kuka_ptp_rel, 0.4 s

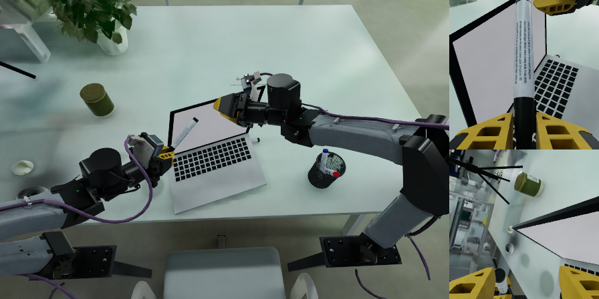R joints 39 102 65 20 -27 57, 355 -15 218, 37 89 -26, 29 -38 -88, 44. L joints -49 68 23 28 -4 0, 248 132 167, 67 -68 -30, -71 -70 -2, 12. Camera -71 -2 720, 50 -3 -86, -4 -100 1

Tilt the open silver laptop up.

R: PTP_REL {A1 -6.53, A2 -3.40, A3 0.69, A4 -9.28, A5 -6.52, A6 -15.02}
R: GRIP(55.5)
L: PTP_REL {A1 15.20, A2 -6.02, A3 -1.36, A4 -13.32, A5 19.42, A6 11.66}
L: GRIP(0.0)
